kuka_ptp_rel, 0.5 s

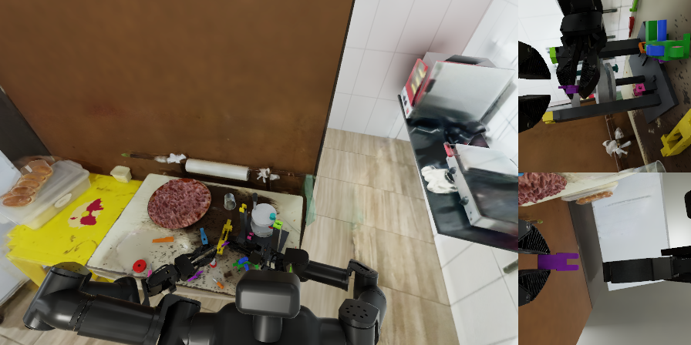R joints -50 -34 87 -99 31 -9 -29, 392 159 209, 31 92 24, 14 -29 95, 15. L joints 2 120 -58 -135 -133 50 -14, 326 217 250, 68 -69 -24, 73 67 14, 17. Camera -121 26 1207, 68 1 -73, 4 -100 2

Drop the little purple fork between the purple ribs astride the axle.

R: PTP_REL {A1 -3.61, A2 -5.29, A3 2.41, A4 -10.71, A5 10.80, A6 12.42, A7 14.79}
R: GRIP(0.0)
L: PTP_REL {A1 -0.04, A2 0.00, A3 0.00, A4 0.00, A5 0.00, A6 0.00, A7 -0.06}
L: GRIP(17.3)
